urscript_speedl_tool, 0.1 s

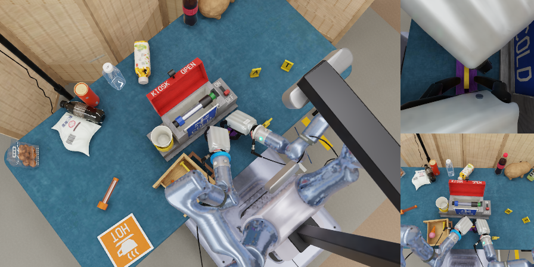R 113 1247 270, -37 86 -35, -69 0 73, 23, tips -2 78 129, 0 124 135, -11 89 83, -29 88 80, -49 93 78. L 74 1231 233, 0 100 1, 6 -1 100, 34, tips 8 67 134, 10 123 141, 16 85 84, 33 86 78, 51 92 73. Camera 1292, 1 98 22, 100 -1 0

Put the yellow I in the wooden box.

speedl(in_tool([-0.004, 0.011, 0.005, -0.01, -0.02, 0.00]), a=5) # right
rq_move(193) # right
set_thumb([0.000, 0.000, 0.000]) # right
set_index([0.000, 0.000, 0.000]) # right
set_middle([0.000, 0.000, 0.000]) # right
set_ring([0.000, 0.000, 0.000]) # right
set_little([0.000, 0.000, 0.000]) # right
speedl(in_tool([-0.001, 0.006, 0.007, 0.00, 0.00, 0.00]), a=5) # left
rq_move(169) # left
set_thumb([0.000, 0.000, 0.000]) # left
set_index([0.000, 0.000, 0.000]) # left
set_middle([0.000, 0.000, 0.000]) # left
set_ring([0.000, 0.000, 0.000]) # left
set_little([0.000, 0.000, 0.000]) # left
